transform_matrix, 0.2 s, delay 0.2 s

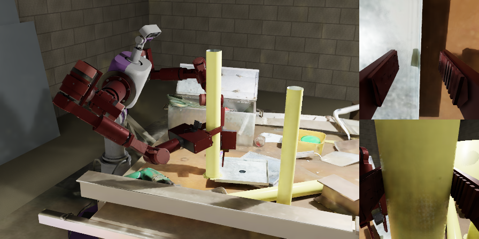R 520 -387 326, 71 70 13, 70 -71 -1, 58. L 536 -165 61, 0 -19 -98, -100 2 0, 41. Base. Head -12 49. Camera 587 -1886 904, -12 93 -34, 99 13 0
right matrix: -0.092 0.703 0.705 0.520 -0.098 -0.711 0.696 -0.387 0.991 -0.005 0.134 0.326; gripper: 0.058
left matrix: -0.021 -1.000 -0.004 0.536 -0.981 0.021 -0.193 -0.165 0.193 0.000 -0.981 0.061; gripper: 0.041
base: 0.000 0.000 0.000
head: -0.217 0.848

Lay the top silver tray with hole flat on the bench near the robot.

right matrix: -0.093 0.703 0.705 0.521 -0.097 -0.711 0.697 -0.387 0.991 -0.004 0.134 0.326; gripper: 0.018
left matrix: -0.026 -1.000 -0.003 0.535 -0.981 0.026 -0.194 -0.166 0.194 -0.002 -0.981 0.056; gripper: 0.040
